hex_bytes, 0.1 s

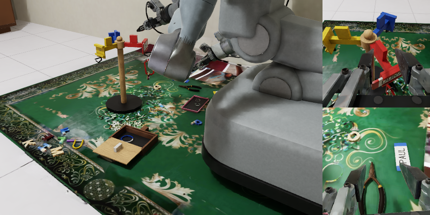R 157 597 1513, -72 63 29, 38 2 92, 52. L -84 323 1270, -69 46 56, 62 -2 78, 32. Camera 696, 0 48 88, 100 1 0

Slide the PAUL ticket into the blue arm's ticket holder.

7F184981E7ED7F57F97D980C80D81D8207F67F0AF0
